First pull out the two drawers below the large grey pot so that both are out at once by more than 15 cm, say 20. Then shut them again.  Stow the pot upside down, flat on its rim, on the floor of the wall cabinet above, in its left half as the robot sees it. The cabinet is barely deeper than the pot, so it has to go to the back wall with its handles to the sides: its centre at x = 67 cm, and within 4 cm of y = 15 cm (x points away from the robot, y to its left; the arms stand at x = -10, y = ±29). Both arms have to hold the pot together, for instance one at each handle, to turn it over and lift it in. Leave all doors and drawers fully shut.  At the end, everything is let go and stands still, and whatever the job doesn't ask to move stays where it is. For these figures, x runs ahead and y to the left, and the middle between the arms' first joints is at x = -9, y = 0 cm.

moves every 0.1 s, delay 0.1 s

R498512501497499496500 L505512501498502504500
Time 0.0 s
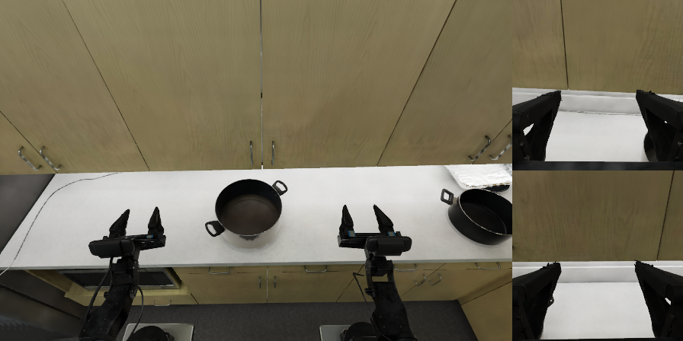C548 R568645352506494600600499493075 L414643352490493599600498509076

R496525502494498493500 L511524502495505509500
R495535504492497490500 L515533504493507512500
R494539505491496488500 L516538504492508514500
R495533504492497490500 L514532504494507511500
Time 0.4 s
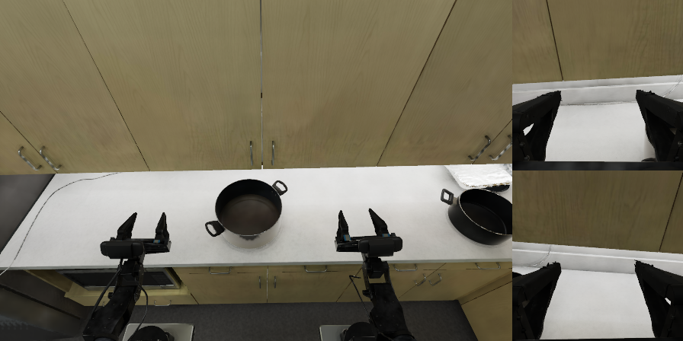C548 R566653353503501600599488497075 L418651352496498600600509504076

R496533503492498490500 L514532504494507512500
R495536503492497490500 L515534504493507513500
R494532503492497493500 L514532503494507511500
R494532503492497492500 L515532503494507511500
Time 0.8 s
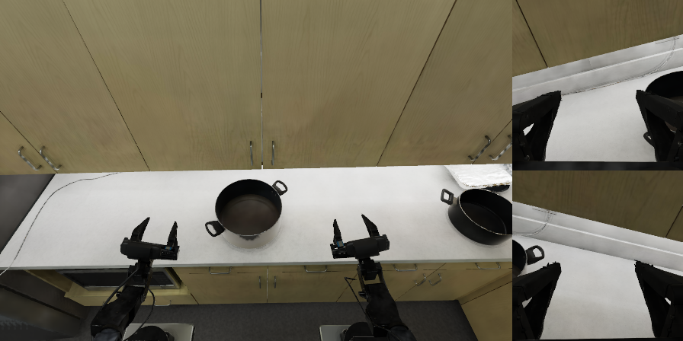C548 R565665354501510599597474502075 L423664354505507600597524494076

R492536503492496491500 L515534503493507512500
R493532503493497492500 L514532503493507510500
R494532502493497492500 L514532503493507510500
R493535502492497491500 L514534503494507512500
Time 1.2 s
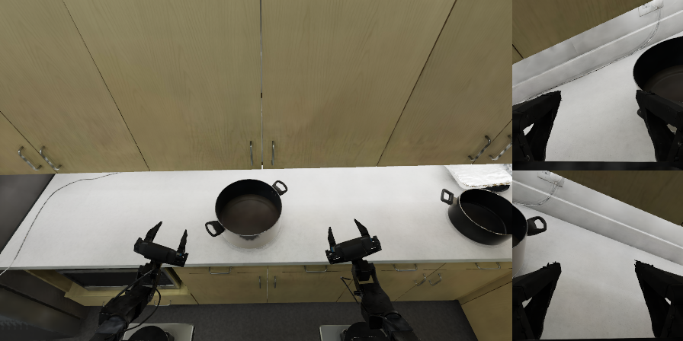C548 R562677355499520598592462509075 L428675355511517598592537483076

R494532502492498492500 L514531502494506510500
R494532502492498492500 L515532502494506510500
R494534502492497491500 L515534503494507511500
R495531502493498492500 L512530502494506510500
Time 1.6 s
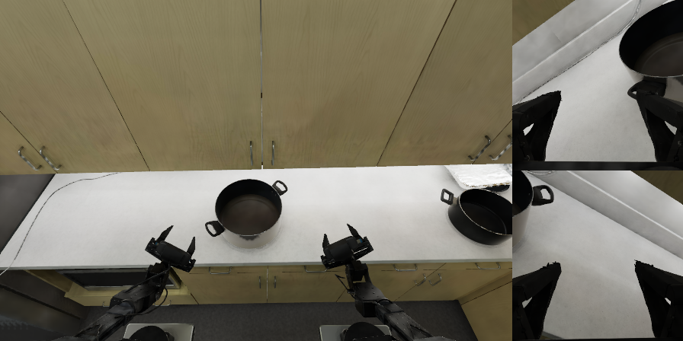C548 R560689356499530595586452516075 L433688356516527595583548472076

R495532502493498492500 L512530503494506510500
R494534502493497491500 L514532504494506511500
R494529502494497492500 L513527505495505509500
R494528504494497491500 L514528505495506509500
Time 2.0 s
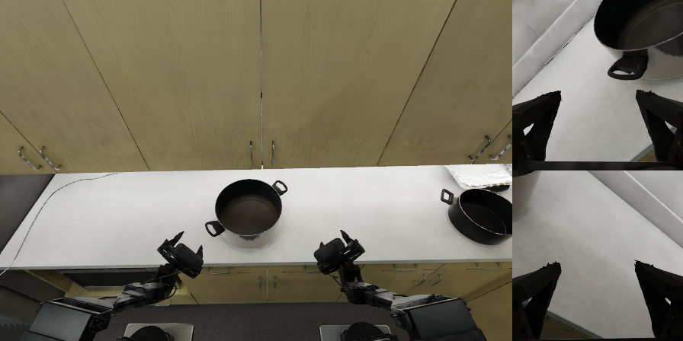C548 R559702357499540592579444525075 L438701357519539590572557461076

R494531504493496490500 L513531505495506511500
R495527503494497492500 L512526504496506510500
R496527501494495493500 L510527501495505509500
R496531499492493492500 L508531499494506510500
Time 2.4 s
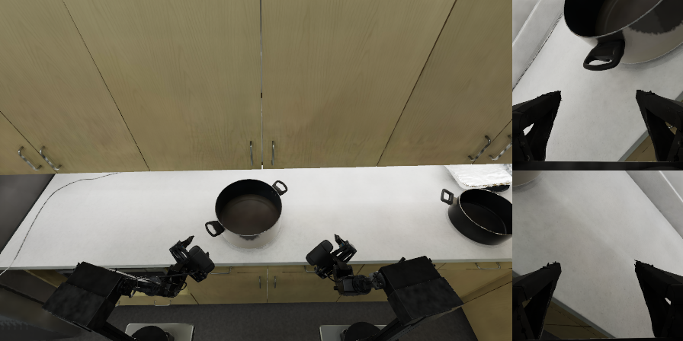C548 R557713357500549587570437534075 L443713357520548585561562450076

R497526498494494493500 L506525499495505508500
R499527497493493493500 L505526498495505508500
R499531495492491492500 L504531496494505509500
R500526496493492493500 L504526496496504507500
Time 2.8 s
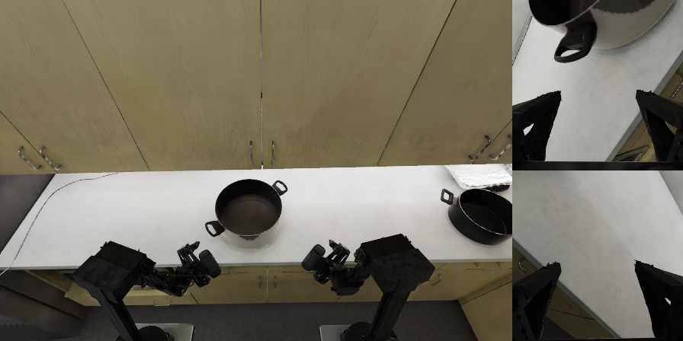C548 R555725356498558582559435548075 L445725356519558579549564441076

R500527495493492493500 L504526496496504507500
R500531494492491492500 L504530496495505509500
R500525495493493493500 L504526497495504507500
R500526495493493493500 L504527496494505508500
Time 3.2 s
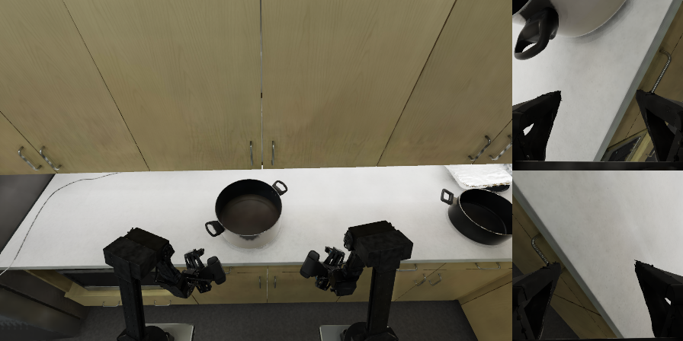C548 R555736354495566575546435561075 L446737353517566573537564433076

R500531494492491492500 L503531495494505509500
R499527494493492494500 L503526496495504507500
R500528494492492493500 L504527495495504508500
R501532493491491492500 L504531495493505509500
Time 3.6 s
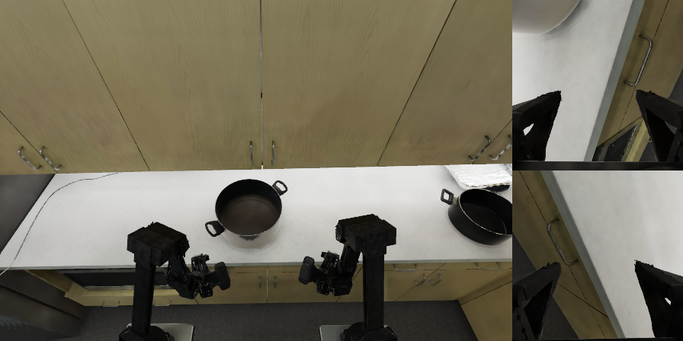C548 R555747352494574567532438571075 L446748351513573567526562426076

R500526494492493493500 L504525496494504508500
R499527494492493493500 L503527495494504508500
R499531493491491492500 L504532493493505509500
R498526494492492493500 L504526495495505507500
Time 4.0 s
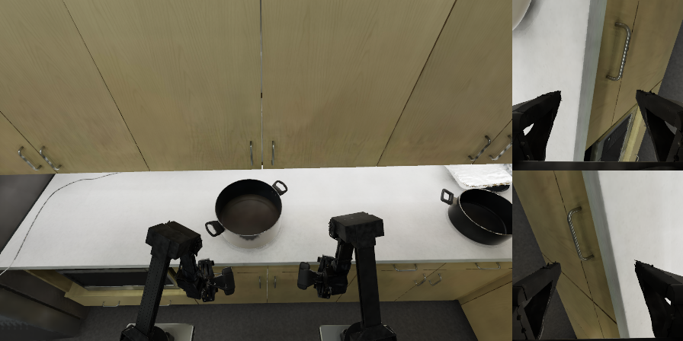C548 R555759349496581558518443580075 L447760348508580559514558419076

R499527494493493494500 L504527498495504507500
R498531496493493493500 L503531499495503507500
R498528497494494494500 L503527499496503506500
R498525501496496496500 L503525502497502504500
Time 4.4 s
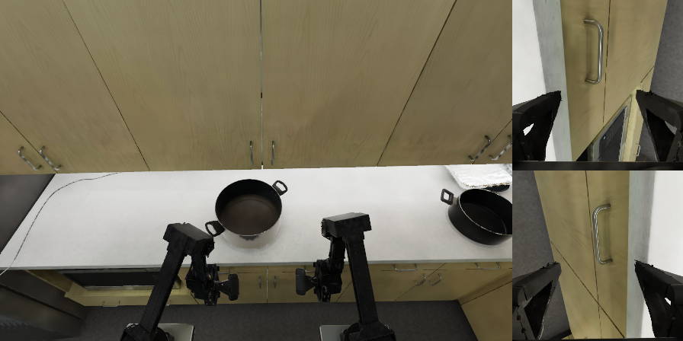C548 R555771348498587550504450586075 L448772346503585552503552415076

R499524503498498498500 L502523506
R499521505499499499500 L503521508
R499517504499499499500 L501517507500500500500
R499512504 L501512507
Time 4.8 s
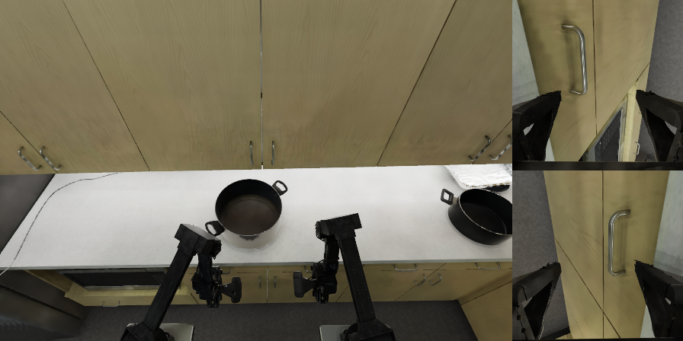C548 R555781348500588547500453588075 L449782347501587550500550413076

R499509504 L501508508
R499506504 L500506508
R499504504 L499504508
R499503505 L499504507
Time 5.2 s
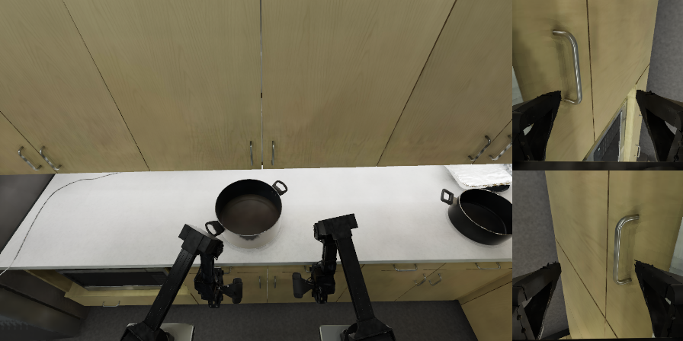C548 R555785349500589546499454589075 L449786348501587549499549413076

R499503504 L499503507
R499503504 L501503507
R499502503 L500501507
R499498505 L501498507
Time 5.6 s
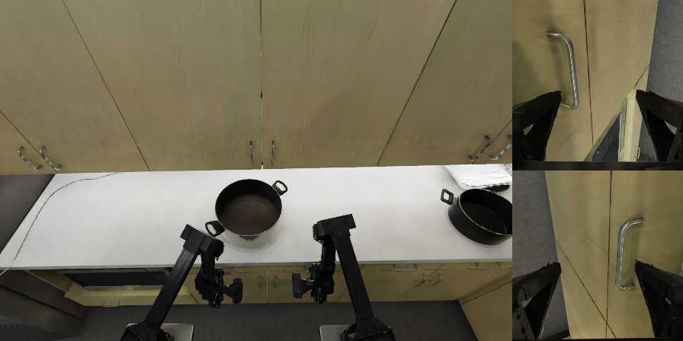C548 R555788350500589546499454589075 L449789348501587549499549413076

R499496502 L499496506
R500495502 L499495505
R500495501 L499495505
R500495501 L500495505
R500495503 L500495505
R499495502 L500495505
R500495502 L500495505
R500495503 L500495505
R500495502 L500495505
R500495502 L500495505
R500495502 L500495505
R499495504 L500495505
R499503508 L501503511
R499511512 L501510516
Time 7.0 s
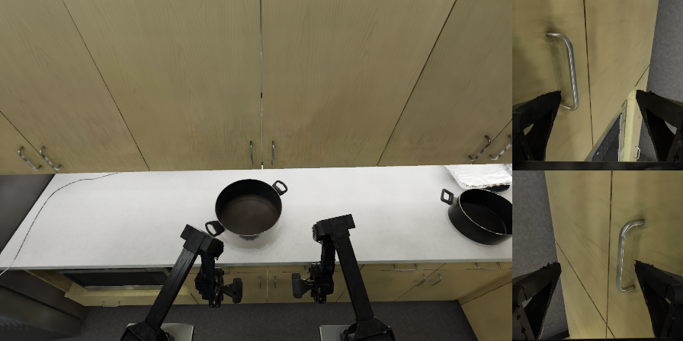C548 R554789350500588547499453588075 L449790349501587550499550413076

R500518513 L500517517
R500520512 L499520517
R500515507499500500500 L500516506499499500500
R501510498498500501500 L500511496498499500500
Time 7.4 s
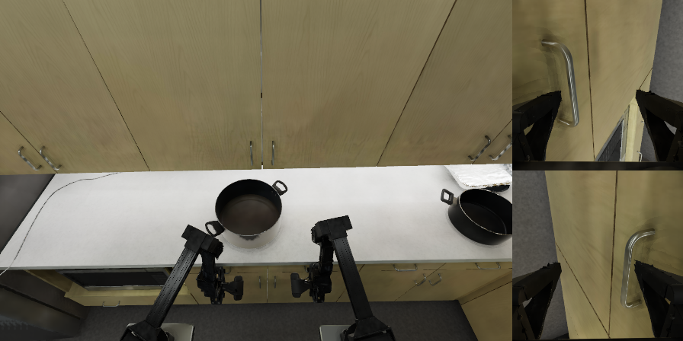C548 R554796352500589545499455589075 L449797353501587549499549413075

R500504487497501501494 L500504483496499499493
R501504473494501500493 L500500473495499499493
R501501460491501500477 L500498460492500500477
R501499447488501500479 L500496448488501501480
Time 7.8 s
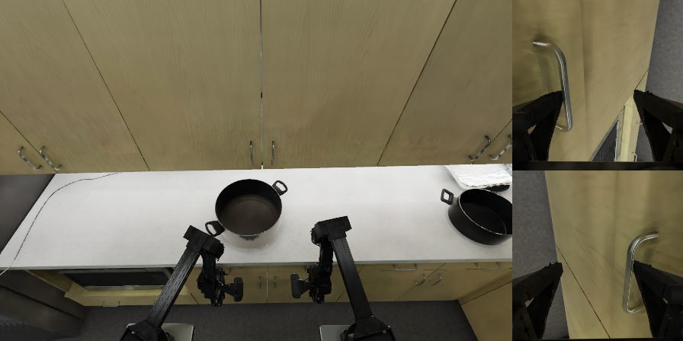C548 R554797351499589546500454589068 L449798351501587549501549413067

R501499449488500500487 L500498453489502501488
R501499446486499499480 L499498452488502501482
R501497445486500499483 L499496452489502501483
R501497458489500499490 L499496463491501501490
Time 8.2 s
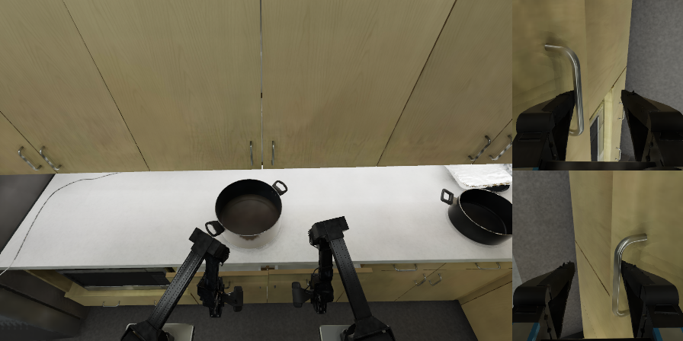C548 R554796339499593538500462593043 L450797338501592540501540408042

R501496456488499500487 L498495460491501501487
R500494456487499500488 L498494459490501501488
R501494464489499500493 L498494468492501501493
R501494464489499499489 L497494468492501501490
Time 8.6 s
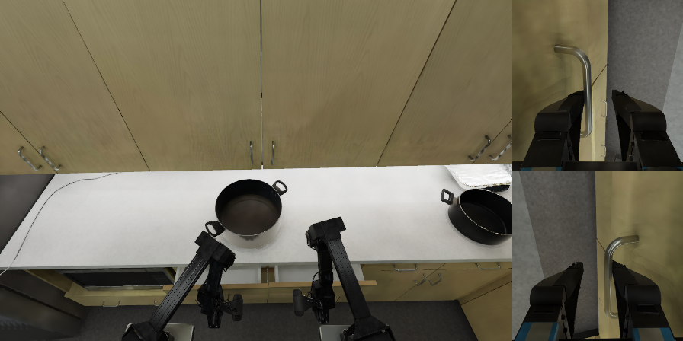C548 R554796327499596527500473596028 L450797326501595532501532405027

R500494467489500499490 L498493471494500500491
R500494468490500500494 L498493473494501501495
R501494468490499500500 L498494474494502501500
R501494472490499500500 L498495477495501501500
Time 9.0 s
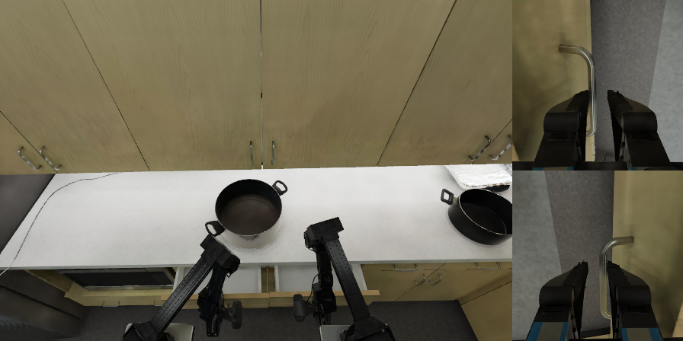C548 R554795320499598519500481598019 L450796318502597526501526403018

R501495477492499499500 L498496482496501501500
R501495479492499499500 L498496484496501501500
R501495480493499499500 L497496484496501501500
R501495480493500500500 L497496484497501501500
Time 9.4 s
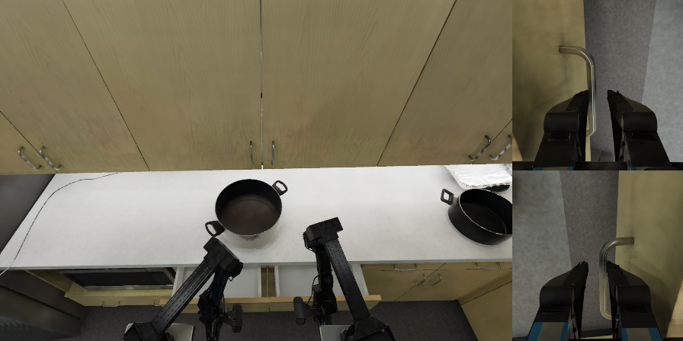C548 R554795315499599513500487599018 L450796315502597523501523403018

R501495482493499500500 L497497485497501501500
R501495482493499500500 L497497484497502501500
R501495481493499499500 L497497484496502501500
R502495483494500499500 L497497486497502501500
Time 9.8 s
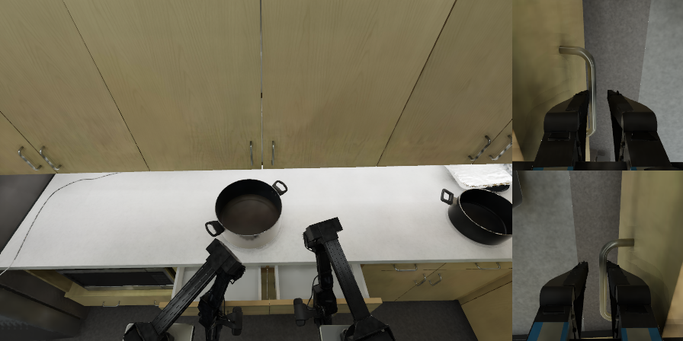C548 R554795313499600508500492600018 L450796312502598522501522402018

R502495486495499499500 L497496489497501501500
R502494487496499499500 L497497491
R502495488497499499500 L497497493
R502495489497499499500 L497497493
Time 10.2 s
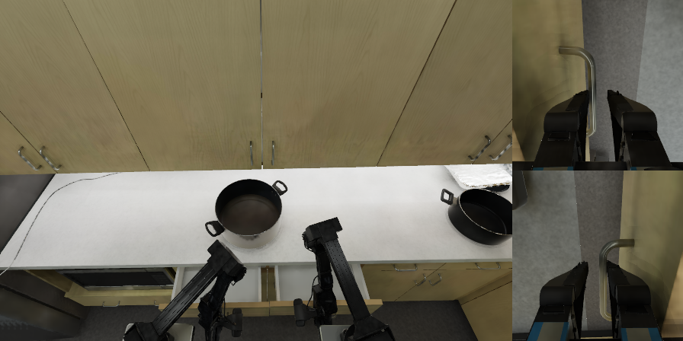C548 R554795312499600507500493600018 L450796311502598521501521402018

R502495489497500499500 L497497493
R502495489497499499500 L497497493
R502495489497499499500 L497497493
R502495490497499500500 L497497494
R502495489497500500500 L497497493
R502495489497500499500 L496497493
R502495488497499499500 L497497493
R502495489497499499500 L497497493
R502495489497500499500 L497497493
R502495489496500499500 L497497494
R502495488496499499500 L497497494
R502496501501499499507 L497497505501501501507
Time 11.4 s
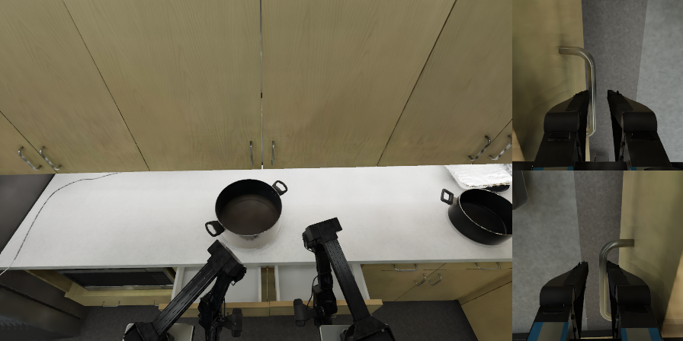C548 R554795311499600506500494600018 L450796311502598521501521402018

R502497514505500499507 L498498517503501501507
R502497527510500500517 L498499530506500500516
R501499540514500500514 L499500540509498499513
R500499548517501500521 L501500548511497499521
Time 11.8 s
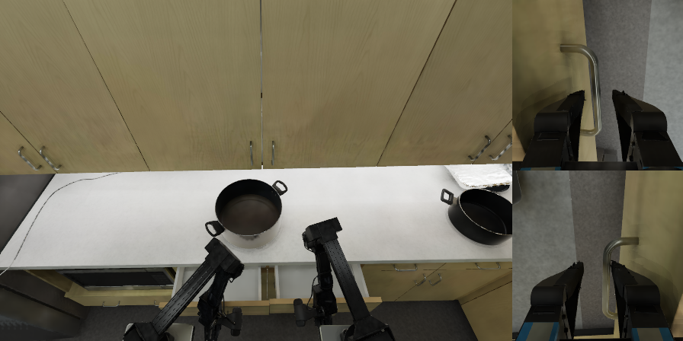C548 R555795314500599511498489599031 L449796315501597523496523403031

R500499552518501500516 L500499550511496499515
R500496547516501501520 L500496545510497499519
R500494540514501501514 L501493541510497498513
R500484524509501500516 L503482527507498498515
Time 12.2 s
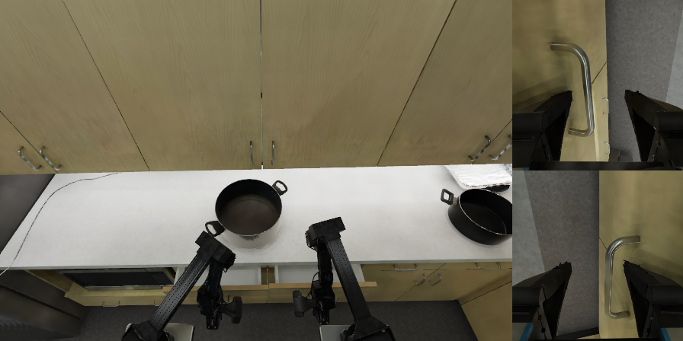C548 R555796329499596529499471596056 L448797328500594533497533406056

R500474509505500500510 L504472514505498498510
R499469499502500500511 L504468503503498498511
R499469493500500500507 L502470494501499499507
R499478485495500500505 L503479486496500499500
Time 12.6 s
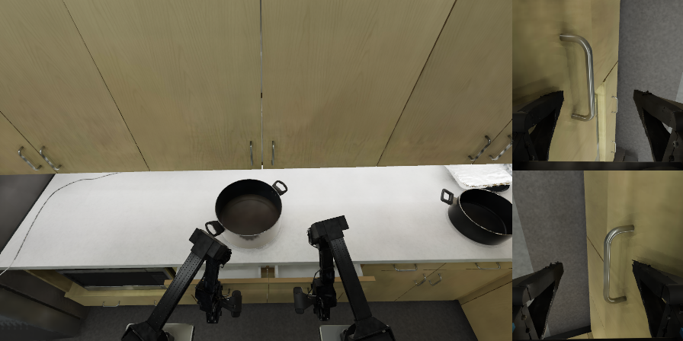C548 R555790332500594534499466594072 L449791332501593537499537407072

R498486480491500500500 L503488481493500500500
R498492475487500500500 L501494477491499500500
R498493474486500501500 L502496477490500499500
R499496477487500501500 L502499478491500499500
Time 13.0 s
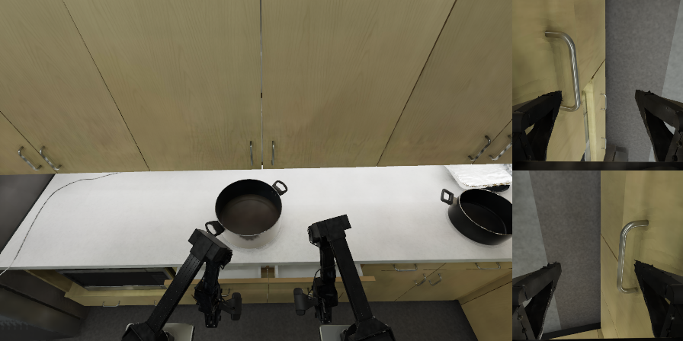C548 R555787325500597524499476597075 L449788325500596529499529404074

R499499479489500500500 L501501481492500499500
R500509487493500500500 L502511488495500500500
R500519494496500500500 L499521492
R500523502500500500500 L501524503501500500500
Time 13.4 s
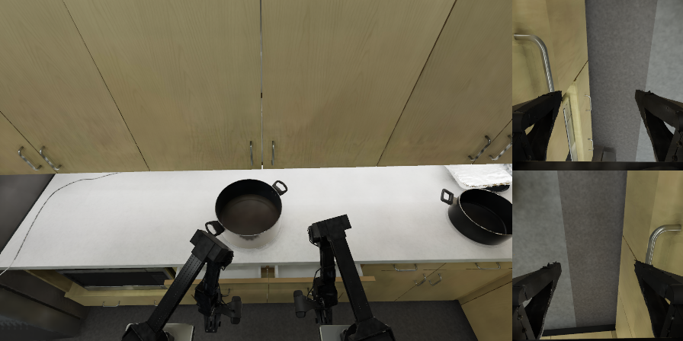C548 R555790320500599513499487599075 L449791320500598521500521402074

R500522509502501500500 L501522510
R500515523506501500500 L502514524505500499500
R501508533508501500500 L500507535507499499500
R502504540510501500500 L499503542509498499500
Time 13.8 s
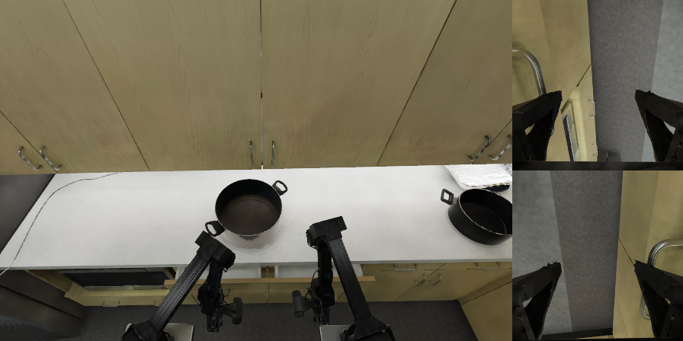C548 R554797323500599515498485599075 L449799323501597524497524403074

R501503549513502500500 L501501550510497499500
R501500538510502501500 L501499538508497499500
R501499534509501501500 L500499534507497499500
R501499530507501500500 L502498531506499499500
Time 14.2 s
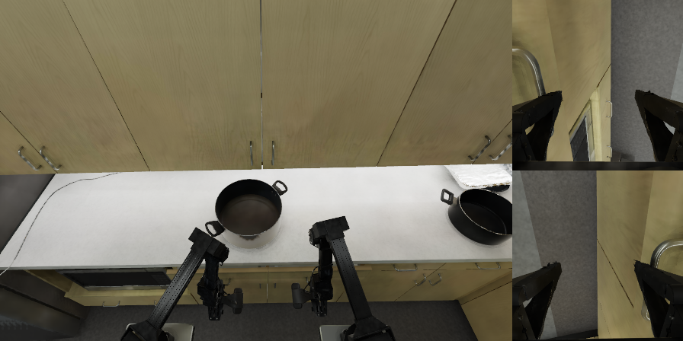C548 R554799336499596526499474596075 L449801336501595532498532405074

R500499526506500500500 L501498528506499499500
R500498527506501500500 L501498527505498499500
R500498524505501500500 L501498525504499499500
R500498518504501500500 L501497521503499499500
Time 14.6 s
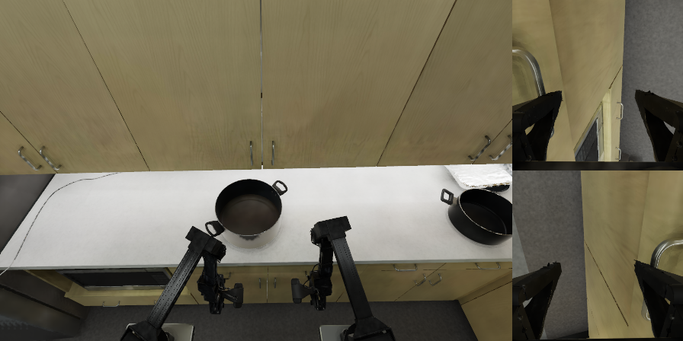C548 R554800343500595532499468595075 L449801343501593536498536407074

R500497516503500500500 L501496518503499499500
R500497514 L500496516503498499500
R500497515 L500496516
R501496515503501501500 L500496516
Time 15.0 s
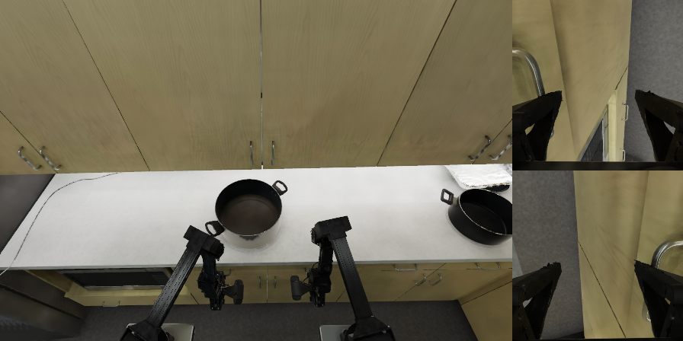C548 R554801346500594533498467594075 L449802346501593538498538407074

R501495515503501501500 L501496516
R501495516503501500500 L500496516
R500495516503501500500 L501495516503499499500
R500495512 L500494513503499499500
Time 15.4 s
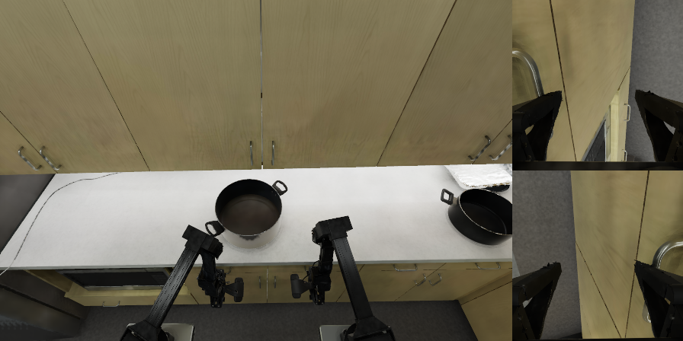C548 R554801348499594534498466594075 L449802348501593538498538407074

R500495512503501501500 L500494512503498499500
R500495512503501501500 L501494512503498499500
R500494512503501500500 L501494512503499499500
R500494511503501500500 L500494512503498499500
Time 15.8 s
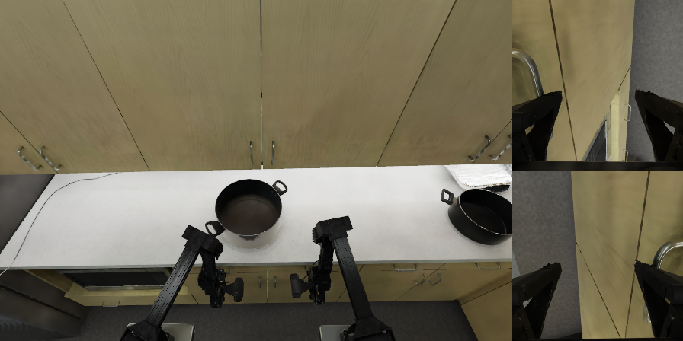C548 R554801348499594533498467594075 L449802349500593538497538407074

R500494512503501501500 L501494512503498499500
R499495511503501501500 L500494512503498499500
R500494512503502501500 L501494513503498498500
R500494512503502501500 L501494512503498499500
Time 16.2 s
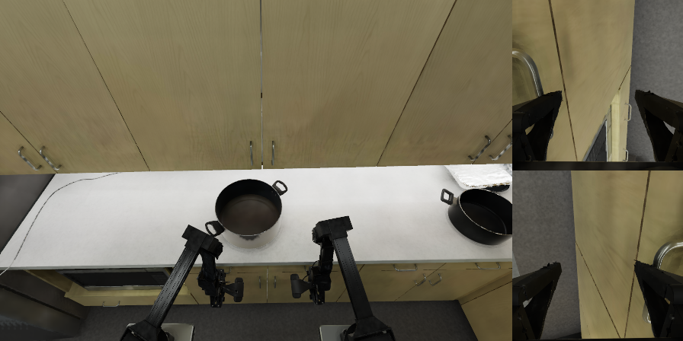C548 R554801348499594533497467594075 L449802349500593538497538407074

R500494512503502500500 L501494512503498499500
R500494512503501500500 L501494512503498499500
R500494512503501501500 L501494512503498498500
R499494512503501501500 L501494513503498498500
R500494511503502501500 L500494512503498499500
R500494511503502501500 L501494512503497499500
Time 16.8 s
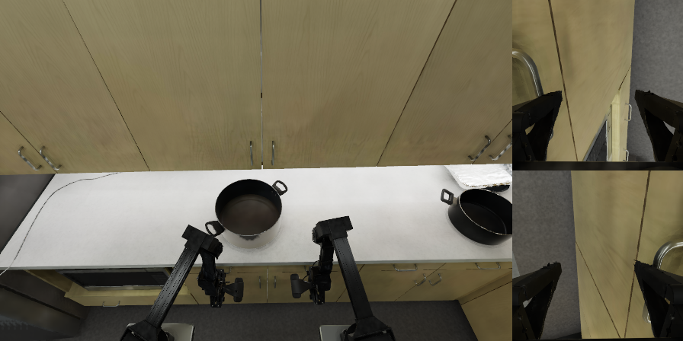C548 R555801348499594533498467594074 L449802349500593538497538407074

R500494513503502501500 L501494513503497498500
R500494511503501500500 L501494513503498498500
R500494512503501500500 L501494513503498498500
R500494511503501501500 L501494513503498499500
